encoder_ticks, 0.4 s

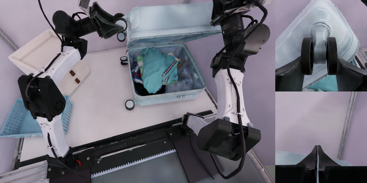R joints -33 55 56 40 -29 12, 297 -396 524, 81 4 58, -6 -99 15, 0. L joints -24 123 113 49 67 -38, 403 -64 423, -11 -96 25, -99 12 0, 44. Camera -116 3 720, 51 -15 -85, -27 -96 0
1668,2676,2690,2503,1718,2183,0,1770,3447,3332,2611,2808,1616,44

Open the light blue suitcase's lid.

1668,2676,2690,2503,1718,2183,0,1775,3496,3424,2620,2699,1592,5
